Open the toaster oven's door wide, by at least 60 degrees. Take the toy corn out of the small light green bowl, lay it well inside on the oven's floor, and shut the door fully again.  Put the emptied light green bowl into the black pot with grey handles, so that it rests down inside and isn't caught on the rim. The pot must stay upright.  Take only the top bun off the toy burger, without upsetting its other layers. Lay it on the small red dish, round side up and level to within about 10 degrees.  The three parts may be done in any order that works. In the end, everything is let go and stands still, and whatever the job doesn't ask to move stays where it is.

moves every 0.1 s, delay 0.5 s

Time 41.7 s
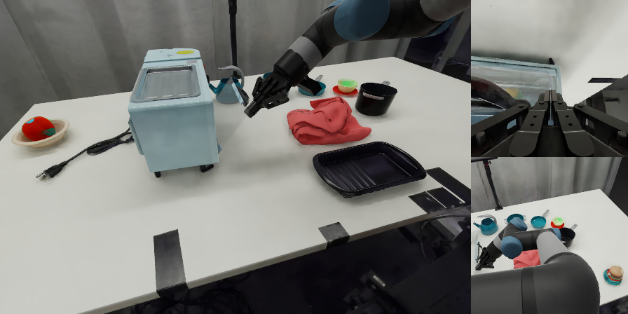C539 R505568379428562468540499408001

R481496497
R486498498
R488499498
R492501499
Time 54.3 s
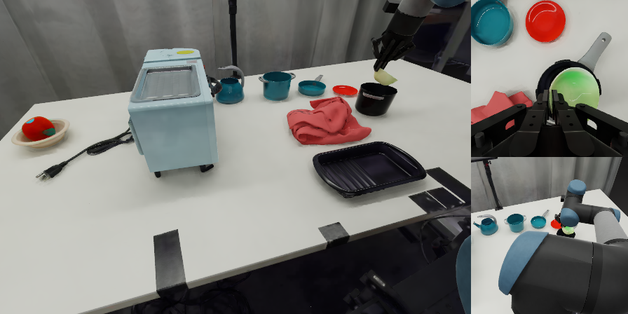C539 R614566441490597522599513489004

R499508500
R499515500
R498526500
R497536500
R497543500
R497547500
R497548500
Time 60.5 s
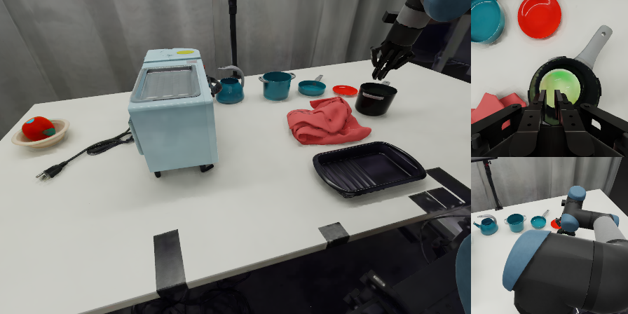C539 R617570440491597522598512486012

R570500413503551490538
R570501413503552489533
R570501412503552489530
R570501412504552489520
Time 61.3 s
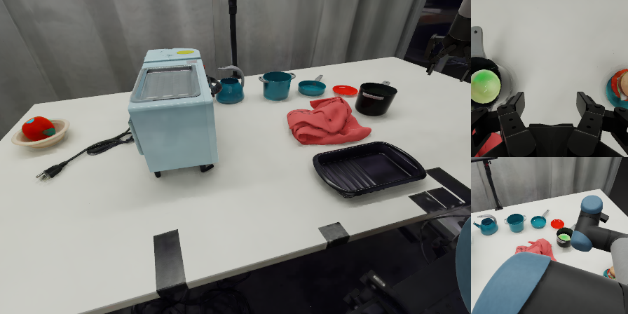C539 R646562407523595521566501425071

R531531463501521496500
R520533477501513497500
R511528487500507499500
R506521493500504499500
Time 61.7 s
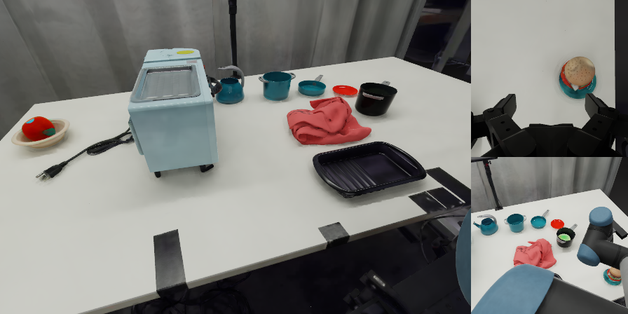C539 R663562386538592511529499404085

R503514496
R501509497
R500507498
R500506498
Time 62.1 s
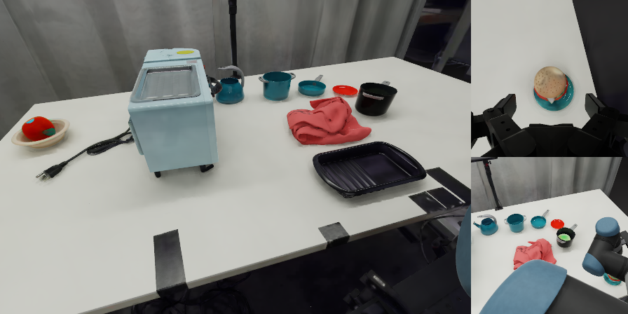C539 R672569376544590504508500400085

R500505499
R500504499
R500502500
hold
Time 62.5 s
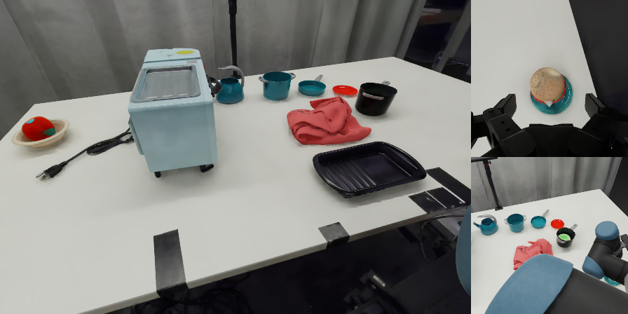C539 R673571375545589503506501400085

hold
hold
hold
R503505502
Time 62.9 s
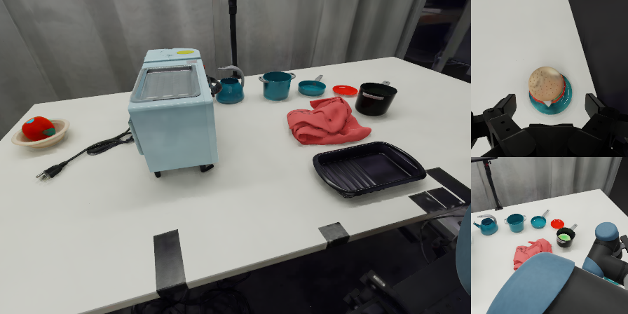C539 R673572375544590503506500400085

R506510503
R511521506
R516529509
R518534509
R519537508
R518534505
R516530504
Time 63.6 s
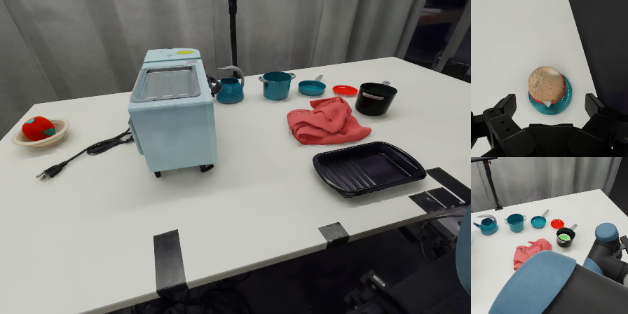C539 R673574375544590502506500400085

R513525503
R511521502
R508515502
R505509501
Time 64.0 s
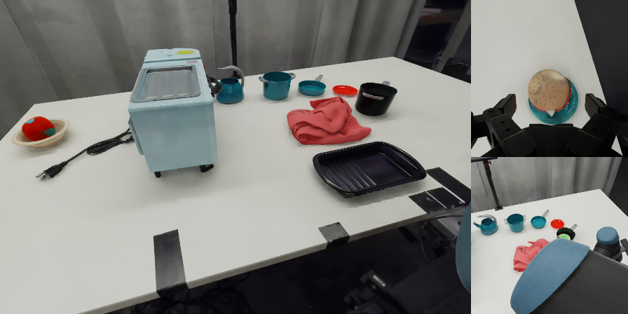C539 R678582377544590502506500400085

R503505501
R502502501
hold
hold
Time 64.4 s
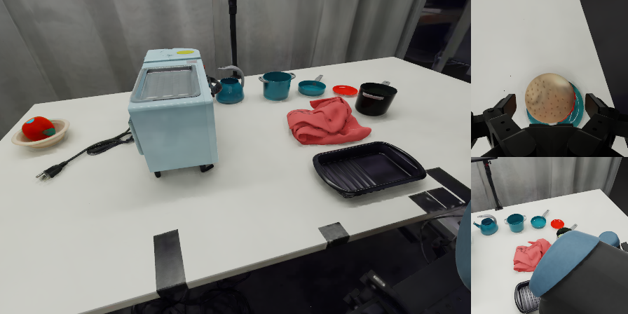C539 R681588377544590502506500400085

hold
hold
hold
hold
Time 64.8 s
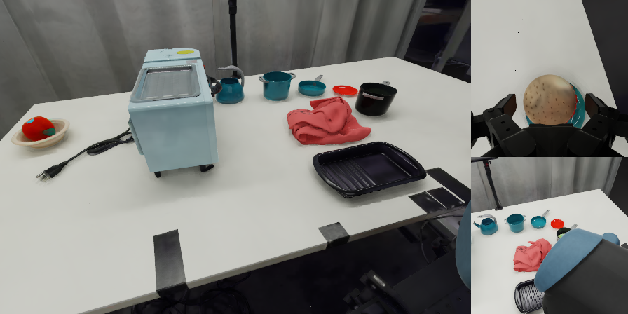C539 R681590377544590502506500400085

hold
R500500500500499501460
R500500500500499501460
R500500500500499501460
hold
R500499500500500500460
R500499500500500500460
R499499499500501500460
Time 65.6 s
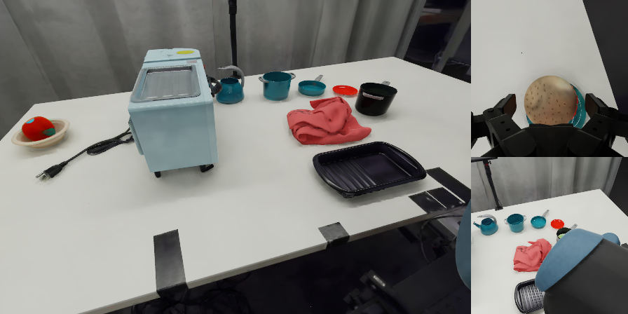C539 R681590378544590503506500400085

R499499499500500500460
R499499500500500500460
hold
hold
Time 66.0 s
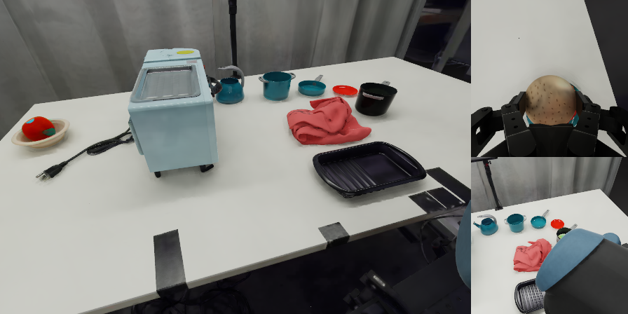C539 R682590378543590503507500400058

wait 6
R500493500
R500485500
R498474503
R496465506
R490449517
R484437527
R473438544500496499490
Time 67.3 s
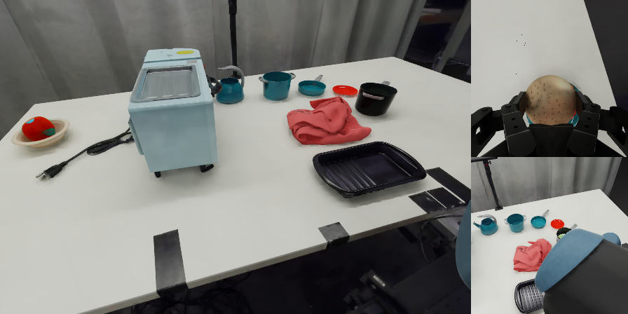C539 R681589378543590503507500400058

R464442557500491499490
R454458572500485500490
R446473583500480500490
R441485591500476500490
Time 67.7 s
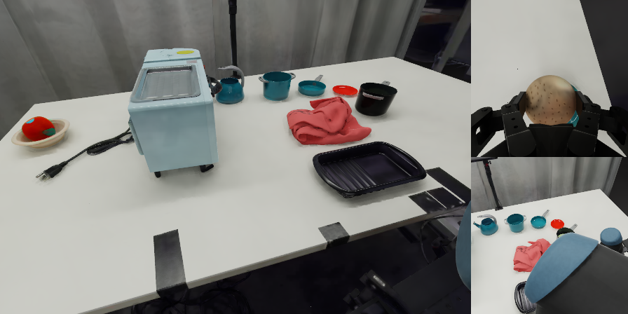C539 R680581379543590503507500400058

R437494595500474500490
R436499598499472500490
R435502599499472500490
R434503599499472500490
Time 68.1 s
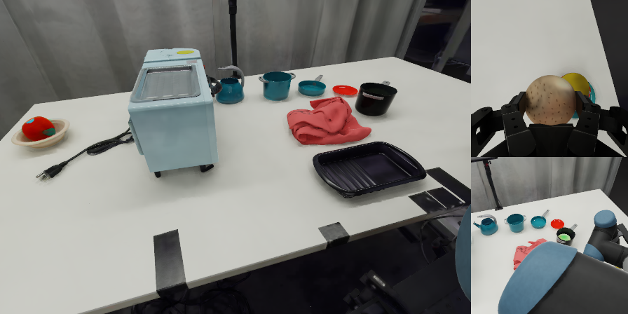C539 R671567394543590507515500401058

R434504599499472500490
R434504599499471500490
R434505599499471500490
R434506598499472500490
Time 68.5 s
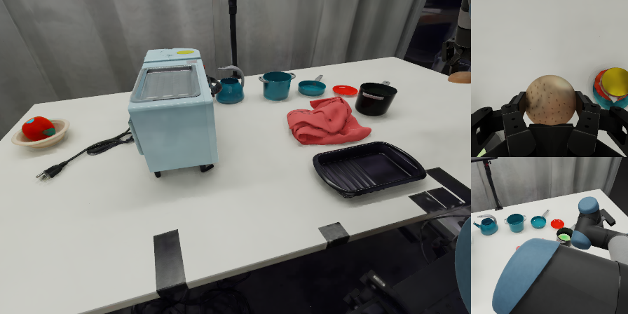C539 R656564417541590516536500407058

R433507597499472501490
R435514586500477501490
R437521576500480501490
R440531560500486500490
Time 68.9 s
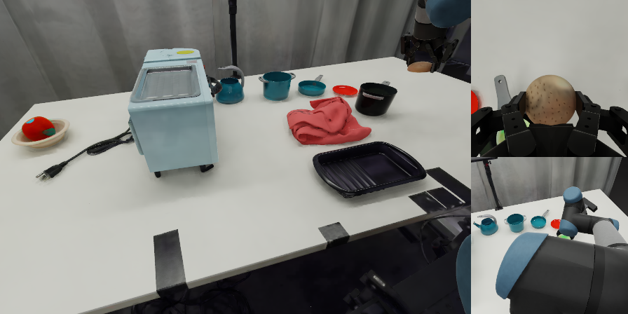C539 R640564440537590525557500418058

R442539549499490500490
R451540536499494500490
R459538526499497500490
R472529517
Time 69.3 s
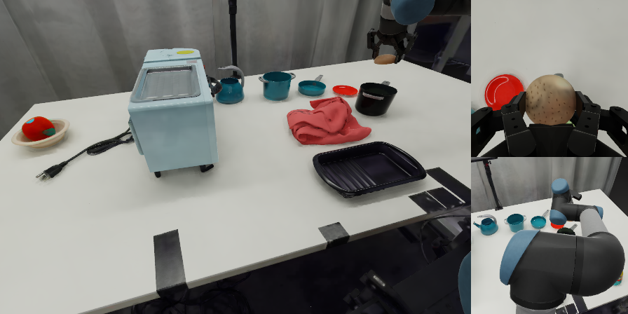C539 R624565463530590532573500432058

R483521510
R491514505
R496510502
R498508501
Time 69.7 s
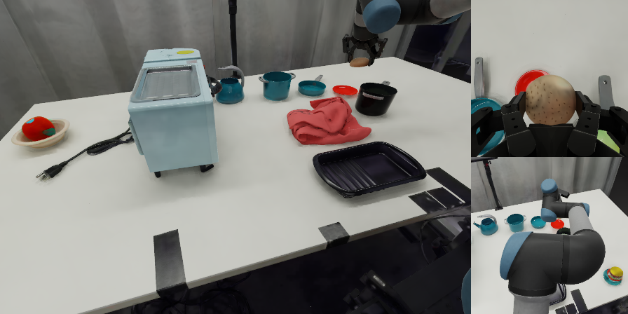C539 R611572474527590535578500438058

R499506501
R500504500
R501502500
hold
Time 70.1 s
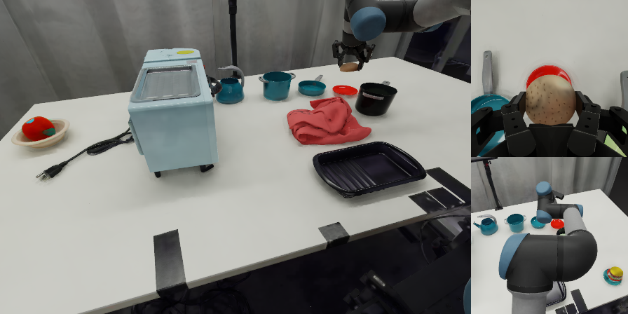C539 R607576476527590535579500438058

hold
hold
hold
hold
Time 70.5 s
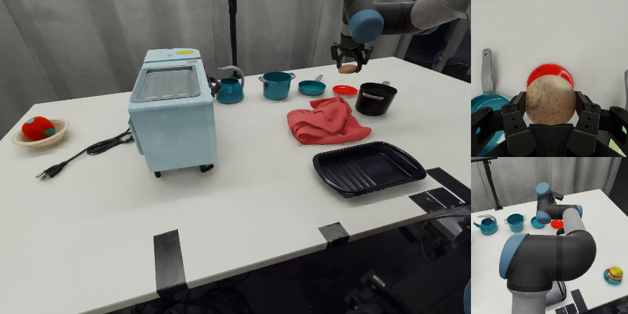C539 R607578476527590534578500438058

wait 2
R504505504
R508512507
R513523513
R518533518
R517540518
R515544516
R510543511
R506540507
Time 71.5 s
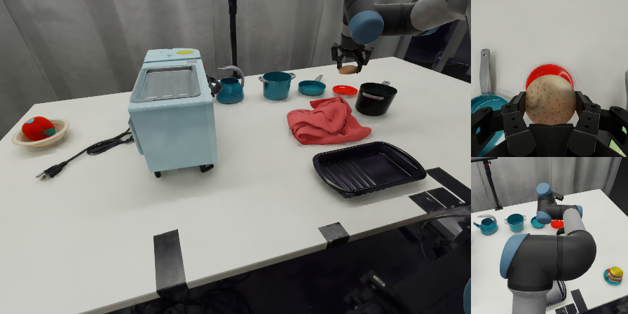C539 R608579477527590534578500438058

R503533504
R501527502
R501519501
R500513501
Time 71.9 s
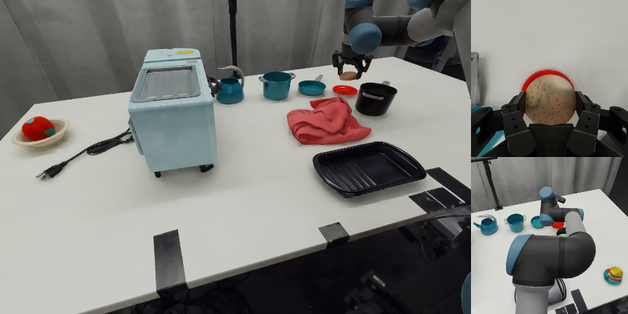C539 R612588481527590534578500438058

R500509500
R500506500
R500505500
R500504500
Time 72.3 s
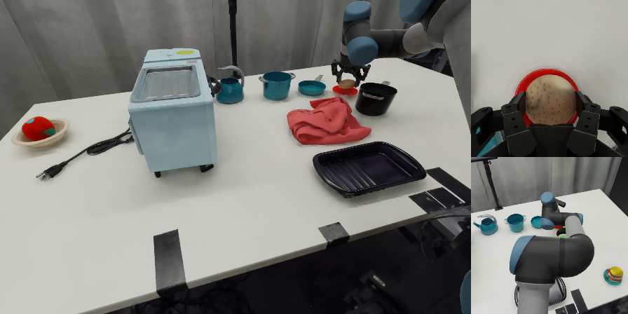C539 R612595482527590534578500438058

R500504500
R500503500
hold
hold
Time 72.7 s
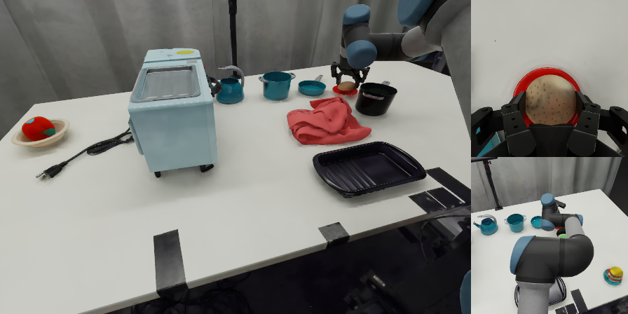C539 R612597482527590534578500438058

hold
hold
hold
R500498500500500500527
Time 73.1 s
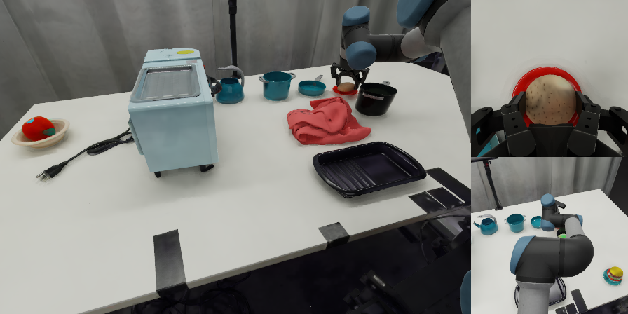C539 R612598482527590534578500438058

R500498500500500500527
R500498500500500500527
R500498500500500500527
R500498500500500500527
R500498500500500500515
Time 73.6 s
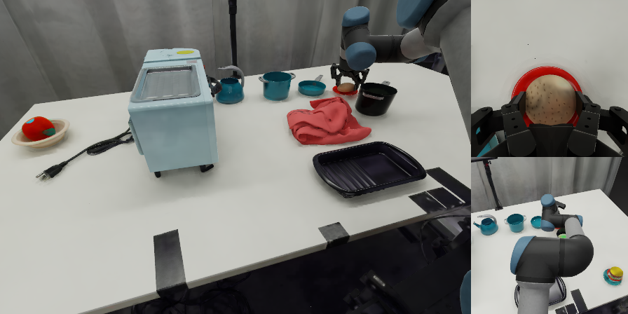C539 R612598482527590534578500438058

hold
hold
R500498501
R500498501
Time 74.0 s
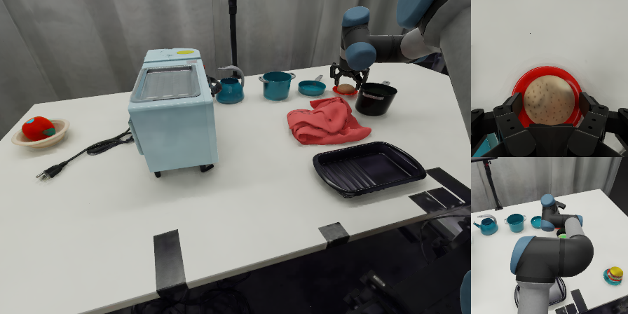C539 R612598482527590534578500438084

R500498501
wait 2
R500492500
R500484500
R500471500
R499459499
R497448496
R494440493
R491434489
R488431486
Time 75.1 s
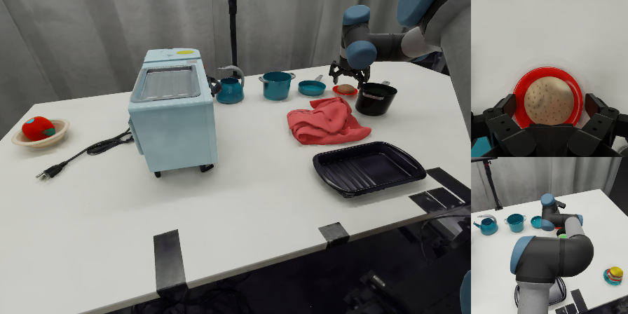C539 R612596482527590534578500438085

R488441487
R488451488
R491468491
R493481494
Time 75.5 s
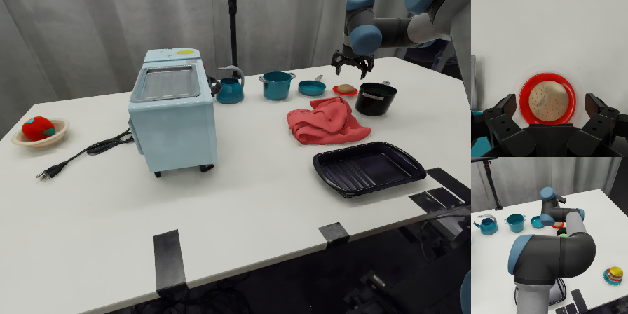C539 R612583481527590534578500438085

R495491496
R496496497
R497499498
R497500498
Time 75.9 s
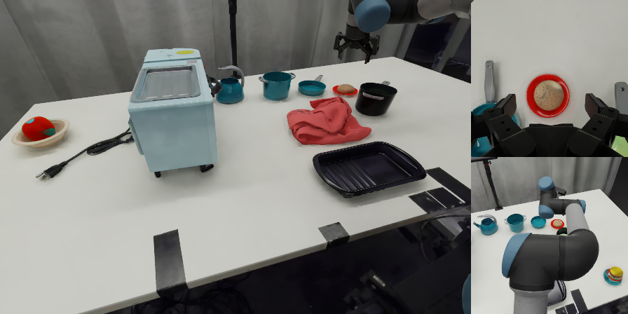C539 R610570478527590534578500438085

R497501499
R498501499
hold
hold
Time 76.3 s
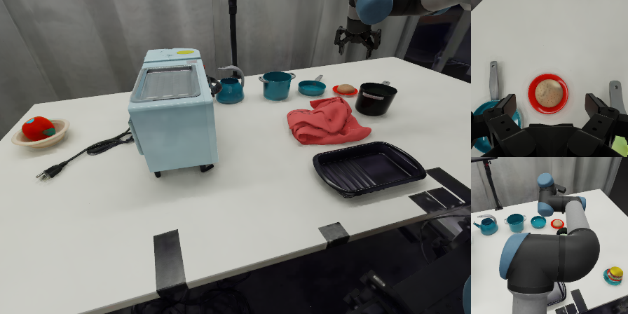C539 R609566477527590534578500438085

hold
hold
hold
hold
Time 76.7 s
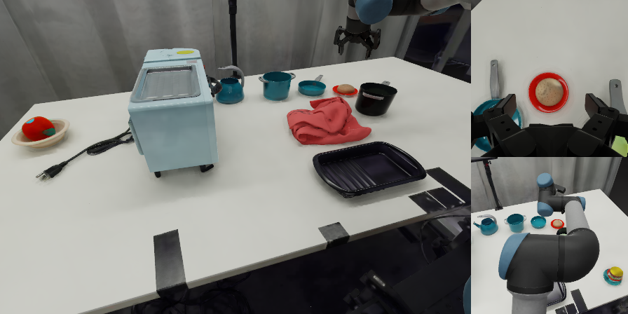C539 R609566477527590534578500438085

hold
hold
hold
hold
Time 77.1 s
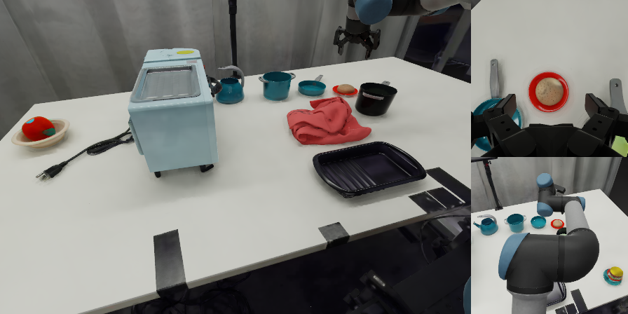C539 R609567477527590534578500438085

hold
hold
hold
hold
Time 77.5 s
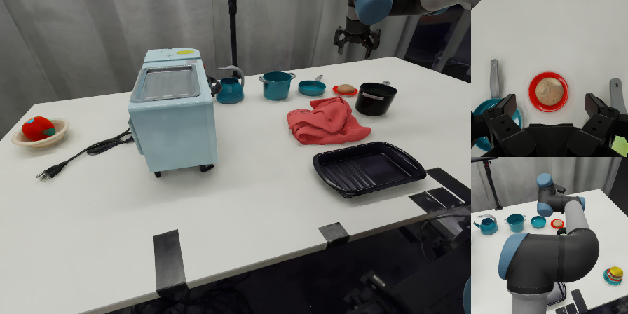C539 R609567477527590534578500438085

hold
hold
hold
hold
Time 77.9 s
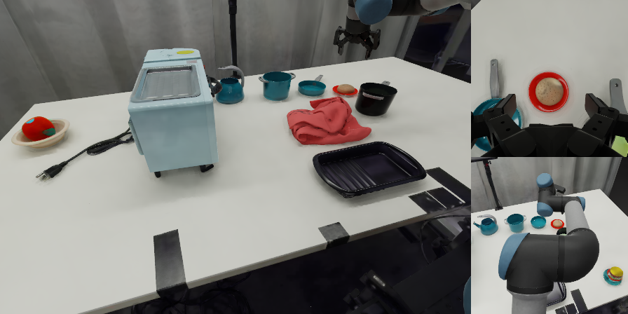C539 R609567477527590534578500438085

done
